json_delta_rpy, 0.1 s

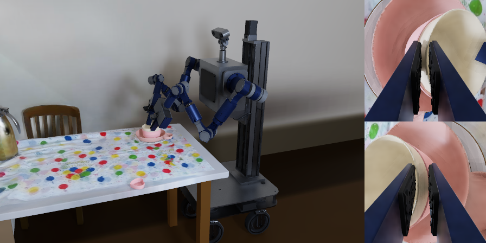R 504 -49 89, 41 52 -75, 1 -82 -57, 11. L 505 62 101, 29 -49 -82, -3 -86 50, 6. Base. Camera 974 1885 825, -31 -89 -34, -94 33 0

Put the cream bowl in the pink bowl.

{"right": {"position": {"x": 1.0, "y": -0.1, "z": 1.1}, "rotation": {"roll": 0.2, "pitch": -0.1, "yaw": -0.2}, "grip": 0.28}, "left": {"position": {"x": -0.6, "y": 1.4, "z": -1.8}, "rotation": {"roll": 0.3, "pitch": 0.3, "yaw": 0.1}, "grip": 0.28}}
